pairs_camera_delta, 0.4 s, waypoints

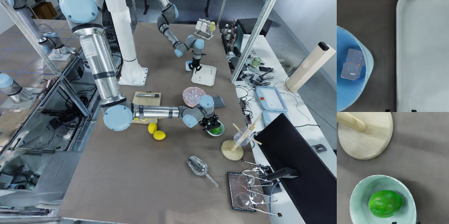R 289 94 1039, 28 49 82, -92 37 9, 25. L 261 -407 1482, -1 57 82, 96 25 -16, 30. Camera 1008, 1 -58 -81

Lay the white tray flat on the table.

R: position x=+0 y=+0 z=+0 grip=+1 | L: position x=+0 y=+3 z=+4 rotation rx=-0.1 ry=+0.0 rz=+0.0 grip=-1
